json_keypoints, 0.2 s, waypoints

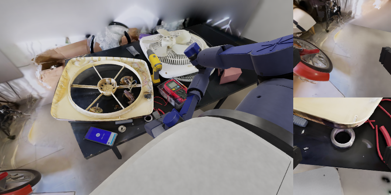R 252 -316 85, 65 -15 -74, -22 -98 1, 82. L 591 418 54, 83 -2 -56, 0 -100 3, 82. Base. Head -43 53. Camera 23 -54 739, 44 -41 -80, -68 -73 0
{"right": {"points": [173.8, -298.0, 174.4, 263.6, -266.6, 85.2, 241.0, -366.0, 85.7]}, "left": {"points": [492.0, 420.1, 121.3, 591.3, 367.0, 55.6, 591.6, 468.9, 52.7]}, "base": [0.0, 0.0, 0.000], "head": [-0.750, 0.924]}

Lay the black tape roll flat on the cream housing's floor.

{"right": {"points": [185.2, -300.3, 152.0, 273.6, -274.2, 62.9, 253.9, -361.9, 63.1]}, "left": {"points": [491.9, 420.3, 121.5, 591.2, 367.1, 55.9, 591.4, 469.1, 52.9]}, "base": [-0.4, -0.1, -0.001]}
